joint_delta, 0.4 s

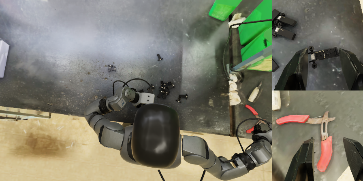R joints 19 -46 -61 14 40 53 16, 116 -536 45, 55 -52 -65, -69 -72 -1, 39. L joints -33 47 -30 -51 -13 69 -60, 164 10 49, -6 -70 -71, -100 6 2, 43. Camera 34 57 813, 24 4 -97, 13 -99 0

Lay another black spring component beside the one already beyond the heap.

R500500500500500500500501 L500502505500496486495457
